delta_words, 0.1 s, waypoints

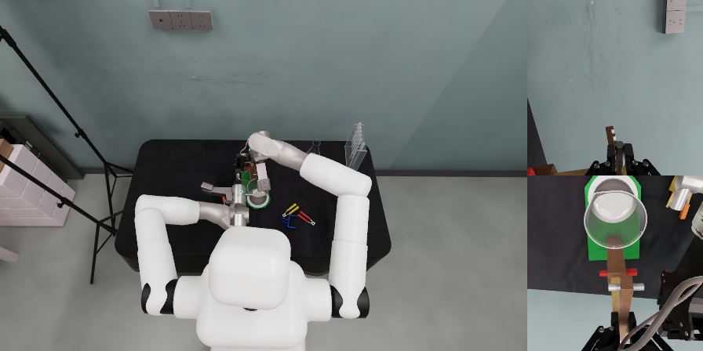R -21 1010 687, -9 91 40, -98 -2 -18, 10. L -87 1020 712, -3 -8 100, 3 -100 -8, 10. Camera 1243, 1 85 52, 100 -2 0

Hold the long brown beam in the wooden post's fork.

R right 12 away 6 cw 1 tipright 1 close 10 L left 7 down 2 away 2 ccw 2 close 10
